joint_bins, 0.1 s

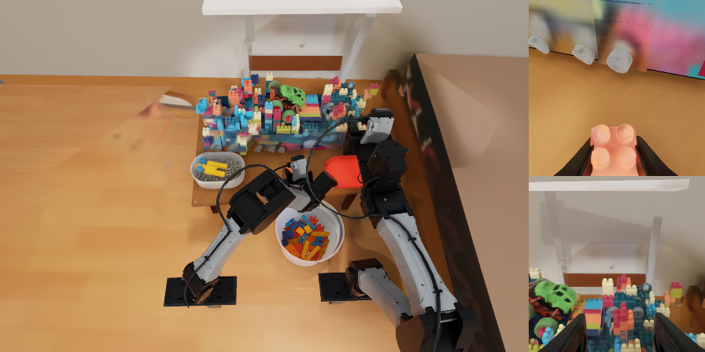R joints 7 52 44 7 7 0, 349 -212 365, 100 0 -1, 0 -100 0, 42. L joints -52 135 76 6 -61 -48, 408 -63 22, 87 30 -38, 32 -95 0, 23. Camera -131 46 927, 50 -2 -87, -3 -100 0

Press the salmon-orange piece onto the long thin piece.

128 128 128 128 128 128 113 128 120 131 115 129 128 0
